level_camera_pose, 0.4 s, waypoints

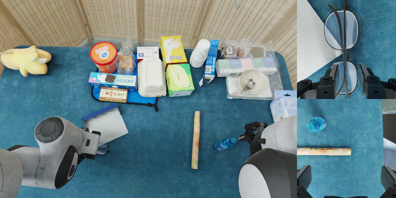R 264 537 50, -3 100 -4, -14 -4 -99, 85. L -235 807 107, 0 100 0, -15 0 -99, 26. Camera 840, 2 93 37, 100 -2 0
R566634262497600496486496401085 L441702277500600500485500401026

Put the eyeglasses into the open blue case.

L442702278500600499486499401026
